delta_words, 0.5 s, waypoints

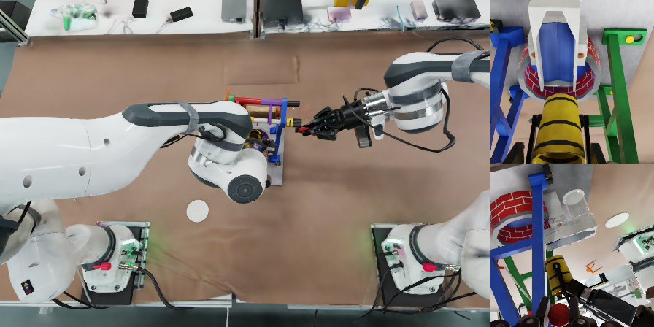R 175 696 351, -88 47 -9, -8 -33 -94, 18. L 9 734 342, 6 75 65, -100 1 8, 56. Camera 930, -3 94 33, 100 3 0

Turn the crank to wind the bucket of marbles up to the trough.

R right 0 close 18 L right 9 down 20 away 29 tipaway 0 close 40
